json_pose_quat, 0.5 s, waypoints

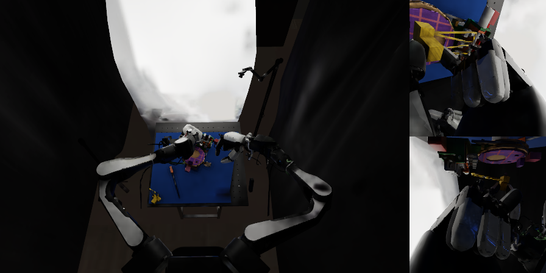R 396 -99 167, -54 82 -19, -84 -54 7, 27, tips 47 100 66, 49 47 72, 27 75 4, 40 74 -11, 54 71 -26. L 441 56 153, -25 -19 -95, 92 -34 -18, 17, tips 31 -96 70, 28 -55 72, 13 -73 13, 26 -76 -3, 41 -77 -14. Camera -139 -24 1206, 53 0 -85, 0 -100 0
{"right": {"position": [0.396, -0.099, 0.167], "rotation": [0.282, -0.667, 0.388, 0.571], "gripper": 0.027, "thumb": [0.047, 0.100, 0.066], "index": [0.049, 0.047, 0.072], "middle": [0.027, 0.075, 0.004], "ring": [0.040, 0.074, -0.011], "little": [0.054, 0.071, -0.026]}, "left": {"position": [0.441, 0.056, 0.153], "rotation": [0.003, 0.801, 0.576, -0.161], "gripper": 0.017, "thumb": [0.031, -0.096, 0.070], "index": [0.028, -0.055, 0.072], "middle": [0.013, -0.073, 0.013], "ring": [0.026, -0.076, -0.003], "little": [0.041, -0.077, -0.014]}}

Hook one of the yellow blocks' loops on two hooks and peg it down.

{"right": {"position": [0.396, -0.100, 0.167], "rotation": [0.282, -0.666, 0.389, 0.571], "gripper": 0.031, "thumb": [0.047, 0.099, 0.066], "index": [0.049, 0.049, 0.071]}, "left": {"position": [0.442, 0.054, 0.146], "rotation": [0.004, 0.802, 0.576, -0.159], "gripper": 0.000}}
